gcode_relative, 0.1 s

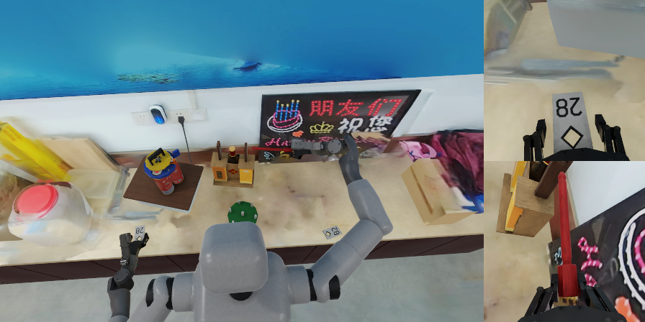R 607 -256 276, 44 66 -61, 86 -11 50, 25. L 310 511 14, 88 9 -47, 11 -99 0, 67. Camera -85 -13 1249, 55 -1 -83, -5 -100 -2

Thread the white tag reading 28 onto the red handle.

T1 G91 G1 X0.0 Y0.0 Z0.0 A0.0 B0.0 C0.0 S0.0
T2 G91 G1 X0.0 Y0.0 Z0.0 A0.0 B0.0 C0.0 S63.8
